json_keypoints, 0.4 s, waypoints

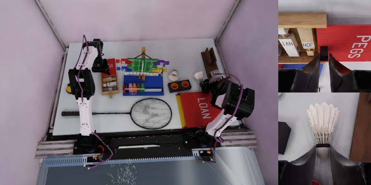R 365 -384 32, 91 24 -34, 26 -97 0, 24. L 468 233 59, 3 0 -100, 99 10 3, 14. Camera -184 38 978, 47 -1 -88, -4 -100 -2
{"right": {"points": [256.0, -413.3, 73.0, 359.5, -363.2, 32.2, 370.8, -405.6, 32.4]}, "left": {"points": [465.2, 232.2, 179.2, 485.0, 234.5, 59.6, 451.3, 231.1, 58.8]}}

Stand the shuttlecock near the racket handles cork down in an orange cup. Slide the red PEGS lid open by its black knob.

{"right": {"points": [260.8, -414.0, 70.8, 367.8, -367.4, 38.6, 376.8, -399.2, 39.2]}, "left": {"points": [465.1, 232.3, 179.2, 478.1, 233.8, 59.5, 458.2, 231.8, 58.9]}}
